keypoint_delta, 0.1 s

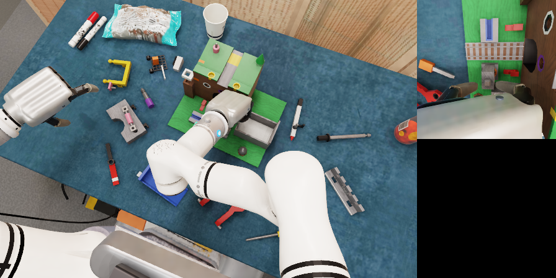R 43 682 262, -7 99 -9, 46 12 88, 28, tips -4 72 125, -2 124 132, -9 86 77, -27 86 72, -46 90 69. L -294 582 263, 28 93 25, 69 -38 62, 95, tips -3 42 134, -3 153 143, 10 86 85, 28 87 81, 46 93 78. Camera 767, 0 95 30, 100 0 0

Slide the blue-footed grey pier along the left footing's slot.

R511467489518503495509500515t500501500i500499500 L500500500500500500500500500
